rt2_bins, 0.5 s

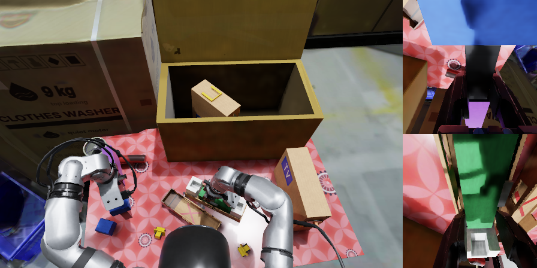R 308 -20 44, 11 23 -97, -88 47 1, 36. L 290 267 190, 15 6 -99, -37 93 0, 22. Camera 3 0 899, 55 1 -83, 0 -100 0

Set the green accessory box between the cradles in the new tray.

0 128 128 128 128 128 128 89 128 128 128 128 128 128 255
